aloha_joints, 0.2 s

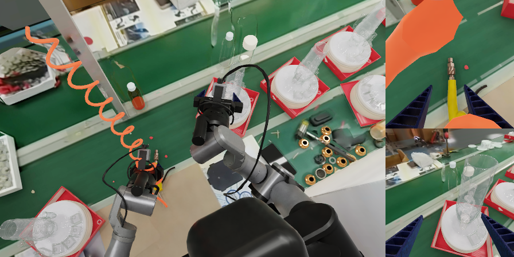R joints -37 -14 19 -113 31 99 -39, 517 -262 288, 74 -51 -44, -57 -82 1, 103. L joints -24 26 -30 -107 20 68 75, 439 74 88, 56 -30 -77, -49 -87 -1, 56. Camera 147 27 1134, 32 -16 -94, -44 -90 0
[-0.411, 0.457, -0.521, -1.874, 0.343, 1.180, 1.309, 0.54, -0.652, -0.253, 0.338, -1.967, 0.536, 1.730, -0.677, 1.00]

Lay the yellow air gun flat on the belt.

[-0.375, 0.433, -0.550, -1.780, 0.312, 1.079, 1.320, 0.55, -0.652, -0.253, 0.338, -1.967, 0.536, 1.730, -0.677, 1.00]
